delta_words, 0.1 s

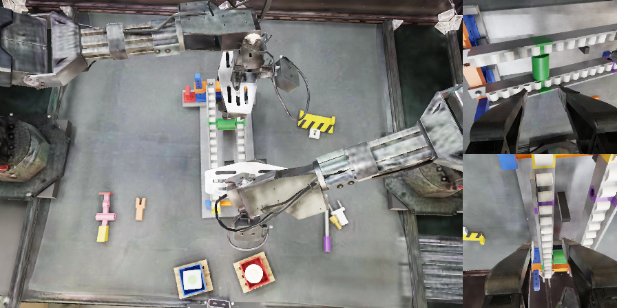R 34 674 180, -1 90 44, -100 0 -3, 31. L -1 638 294, -13 98 -15, 5 -14 -99, 35. Camera 784, 1 96 29, 100 -1 0

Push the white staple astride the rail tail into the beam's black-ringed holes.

R left 1 up 10 near 2 ccw 1 tipleft 1 open 1 L right 0 tipaway 0 open 1
